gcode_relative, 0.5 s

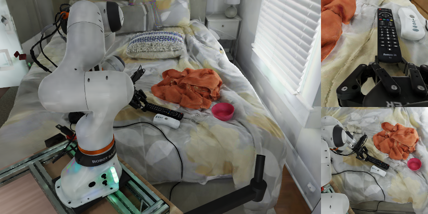R 465 322 33, 34 -66 -67, -88 -48 2, 48. Camera -284 -615 825, 56 62 -55, 74 -67 0

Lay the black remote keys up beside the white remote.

G91 G1 X-0.3 Y-0.1 Z0.6 A-0.2 B0.0 C0.2 S9.0
